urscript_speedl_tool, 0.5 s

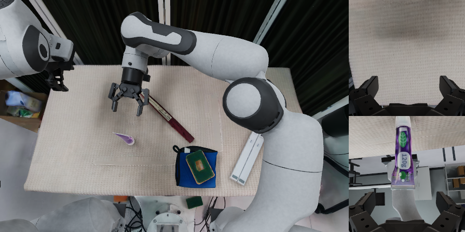R -167 680 280, -17 40 -90, 98 -5 -21, 85. L -388 648 401, -2 100 2, -5 2 -100, 85. Camera 857, 1 93 36, 100 -1 0

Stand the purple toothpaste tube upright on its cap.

speedl(in_tool([-0.003, 0.002, -0.001, 0.00, 0.00, 0.00]), a=5) # right
rq_move(0) # right
speedl(in_tool([0.000, 0.000, 0.000, 0.00, 0.00, 0.00]), a=5) # left
rq_move(0) # left
